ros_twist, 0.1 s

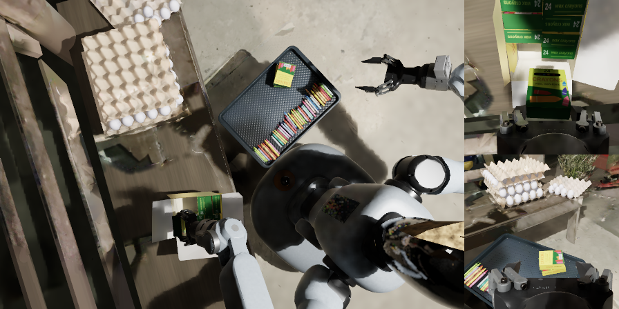R 279 -391 245, 74 35 -57, 41 -91 -2, 85. L 426 364 203, 41 39 -82, -71 70 -1, 66. Camera 404 111 1242, 3 -4 -100, -78 -63 0

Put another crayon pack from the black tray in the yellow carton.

right_twist: {linear: {x: 0.000, y: 0.000, z: 0.000}, angular: {x: 0.00, y: 0.00, z: 0.00}}
right_gripper: {position: 0.086}
left_twist: {linear: {x: -0.014, y: 0.014, z: -0.017}, angular: {x: 0.03, y: 0.06, z: -0.04}}
left_gripper: {position: 0.049}
